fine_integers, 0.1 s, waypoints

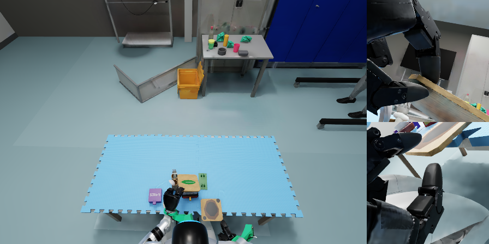R 163 -183 15, 87 49 1, 1 1 -100, 29, tips -3 64 134, -3 100 132, -43 38 56. L 305 41 171, 86 -37 -36, -32 18 -93, 6, tips 12 -82 128, 11 -90 129, -38 -38 67. Camera -45 6 1182, 64 2 -77, -1 -100 -3
16277,-18290,1524,-13919,8235,-8261,2859,-276,6409,13422,-346,10031,13235,-4281,3840,5626,30533,4051,17084,-11560,18382,-12195,605,1156,-8156,12832,1113,-9023,12928,-3751,-3762,6652

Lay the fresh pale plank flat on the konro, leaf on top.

16238,-18303,1485,-13967,8334,-8198,3464,-268,6475,13408,-334,9983,13223,-4281,3842,5621,29926,4020,16361,-11590,18550,-12385,0,1155,-8156,12831,1106,-9052,12942,-3751,-3762,6649
